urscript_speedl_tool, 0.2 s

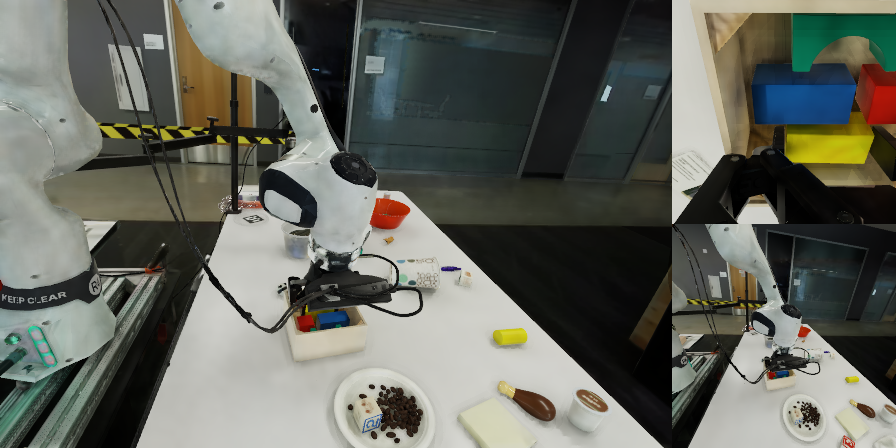R 3 432 542, -9 95 30, -96 0 -29, 66. Camera 463, 4 40 91, 100 -9 0

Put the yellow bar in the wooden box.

speedl(in_tool([-0.009, 0.003, -0.024, -0.02, -0.01, 0.01]), a=5)
rq_move(48)
